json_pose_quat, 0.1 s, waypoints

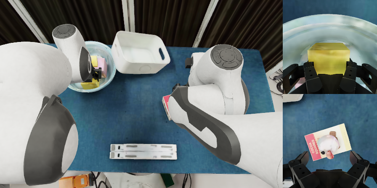R 488 -155 166, 13 1 -99, 8 -100 0, 85. L 568 271 49, 0 0 -100, -12 99 0, 53. Camera 186 7 859, 38 3 -92, 9 -100 1
{"right": {"position": [0.488, -0.155, 0.166], "rotation": [0.002, -0.997, -0.041, -0.066], "gripper": 0.085}, "left": {"position": [0.568, 0.271, 0.049], "rotation": [0.001, 0.062, -0.998, 0.001], "gripper": 0.053}}

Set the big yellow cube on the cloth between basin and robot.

{"right": {"position": [0.488, -0.155, 0.167], "rotation": [0.000, -0.997, -0.038, -0.068]}, "left": {"position": [0.557, 0.270, 0.077], "rotation": [0.003, 0.060, -0.998, -0.001], "gripper": 0.012}}
